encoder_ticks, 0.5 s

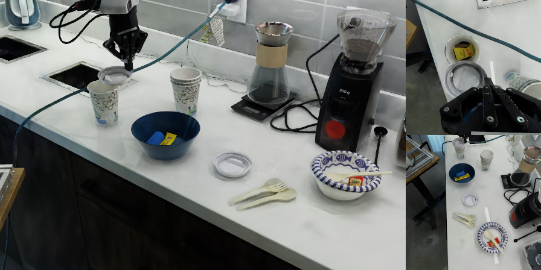R joints 24 -2 18 -126 2 127 92, 403 358 178, 2 5 -100, 77 63 5, 3. Camera 532 -823 672, 5 85 -52, 100 -6 0
2318,2023,2247,618,2066,3489,3098,3

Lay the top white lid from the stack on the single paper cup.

2327,2007,2241,601,2050,3496,3116,0
